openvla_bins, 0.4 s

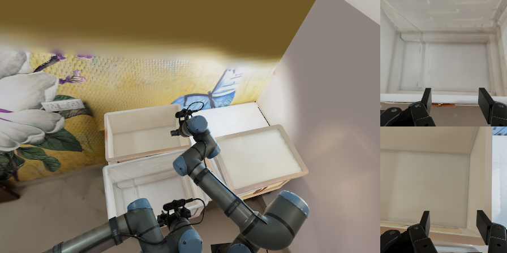R -59 35 1142, -31 14 94, 92 -20 34, 59. L -90 375 911, -31 4 95, 93 -18 31, 58. Camera 1342, 13 -57 -81

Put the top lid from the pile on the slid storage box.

219 130 135 127 128 129 170 160 102 149 127 127 127 168
